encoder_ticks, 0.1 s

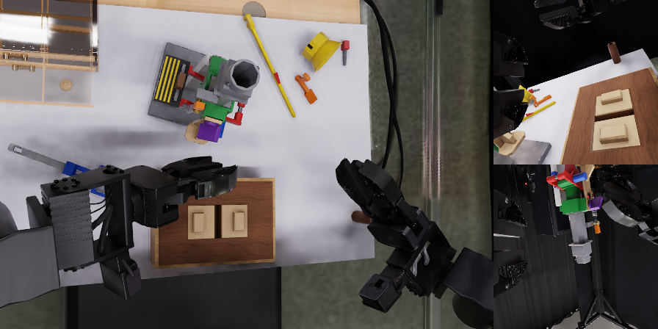R joints 122 -84 -66 -139 39 8 -53, 311 -163 264, 68 71 19, -7 -20 98, 16. L joints -25 75 -43 -138 -53 -25 -17, 310 30 204, 26 -84 -48, 28 54 -79, 16. Camera 292 202 876, 4 -30 -95, -1 -95 30
3440,1097,1302,471,2490,2139,1450,16,1764,2905,1554,481,1446,1758,1859,16

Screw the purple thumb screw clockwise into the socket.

3440,1097,1302,471,2490,2139,1450,16,1818,2937,1549,506,1462,1797,1981,16
